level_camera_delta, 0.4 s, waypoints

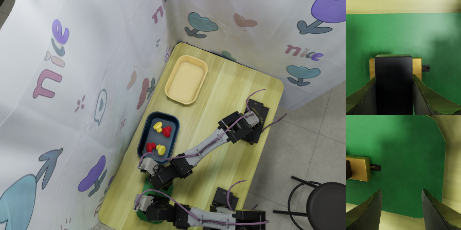R -61 1290 -2, -53 83 -17, 28 36 89, 38. L -90 1286 -90, -62 76 19, 27 -2 96, 30. Camera 1348, 0 97 23, 100 0 0

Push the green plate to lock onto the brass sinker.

R499503502502500500499 L500500500500500500470
